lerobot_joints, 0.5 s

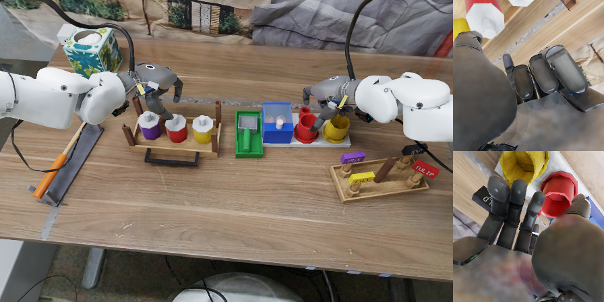R joints 32 -39 -117 -82 3 -12 13, 677 -112 93, -6 43 -90, 99 15 0, 73, tips -64 120 240, -64 211 238, -92 134 186, -105 129 162, -108 128 139. L joints -50 53 146 -93 -15 6 19, 633 254 124, 8 5 -100, 100 -4 8, 38, tips -74 137 220, -73 188 220, -36 153 135, -15 153 131, 1 157 123. Camera 98 48 786, 54 7 -84, 12 -99 0
{"right_j1.pos": 31.7, "right_j2.pos": -39.0, "right_j3.pos": -116.9, "right_j4.pos": -81.5, "right_j5.pos": 3.3, "right_j6.pos": -12.3, "right_j7.pos": 13.2, "right_grip.pos": 77, "right_thumb_x.pos": -63.7, "right_thumb_y.pos": 120.3, "right_thumb_z.pos": 239.8, "right_index_x.pos": -63.7, "right_index_y.pos": 211.0, "right_index_z.pos": 238.5, "right_middle_x.pos": -91.7, "right_middle_y.pos": 133.9, "right_middle_z.pos": 185.8, "right_ring_x.pos": -105.0, "right_ring_y.pos": 129.2, "right_ring_z.pos": 162.1, "right_little_x.pos": -107.6, "right_little_y.pos": 127.6, "right_little_z.pos": 139.3, "left_j1.pos": -50.2, "left_j2.pos": 52.8, "left_j3.pos": 146.2, "left_j4.pos": -93.1, "left_j5.pos": -15.3, "left_j6.pos": 6.5, "left_j7.pos": 18.7, "left_grip.pos": 40, "left_thumb_x.pos": -73.6, "left_thumb_y.pos": 137.0, "left_thumb_z.pos": 219.6, "left_index_x.pos": -73.1, "left_index_y.pos": 188.3, "left_index_z.pos": 220.5, "left_middle_x.pos": -35.6, "left_middle_y.pos": 153.1, "left_middle_z.pos": 135.0, "left_ring_x.pos": -15.0, "left_ring_y.pos": 153.1, "left_ring_z.pos": 130.5, "left_little_x.pos": 1.4, "left_little_y.pos": 157.2, "left_little_z.pos": 122.9}

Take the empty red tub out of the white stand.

{"right_j1.pos": 27.5, "right_j2.pos": -36.5, "right_j3.pos": -116.0, "right_j4.pos": -81.2, "right_j5.pos": 5.6, "right_j6.pos": -20.1, "right_j7.pos": 10.8, "right_grip.pos": 76, "right_thumb_x.pos": -63.7, "right_thumb_y.pos": 120.3, "right_thumb_z.pos": 239.8, "right_index_x.pos": -63.8, "right_index_y.pos": 210.9, "right_index_z.pos": 238.4, "right_middle_x.pos": -91.7, "right_middle_y.pos": 133.9, "right_middle_z.pos": 185.8, "right_ring_x.pos": -105.0, "right_ring_y.pos": 129.2, "right_ring_z.pos": 162.1, "right_little_x.pos": -107.5, "right_little_y.pos": 127.6, "right_little_z.pos": 139.1, "left_j1.pos": -50.2, "left_j2.pos": 52.8, "left_j3.pos": 146.2, "left_j4.pos": -93.1, "left_j5.pos": -15.3, "left_j6.pos": 6.5, "left_j7.pos": 18.7, "left_grip.pos": 39, "left_thumb_x.pos": -73.7, "left_thumb_y.pos": 136.8, "left_thumb_z.pos": 219.6, "left_index_x.pos": -72.9, "left_index_y.pos": 187.9, "left_index_z.pos": 220.4, "left_middle_x.pos": -35.7, "left_middle_y.pos": 153.1, "left_middle_z.pos": 134.9, "left_ring_x.pos": -15.0, "left_ring_y.pos": 153.1, "left_ring_z.pos": 130.5, "left_little_x.pos": 1.4, "left_little_y.pos": 157.2, "left_little_z.pos": 123.0}
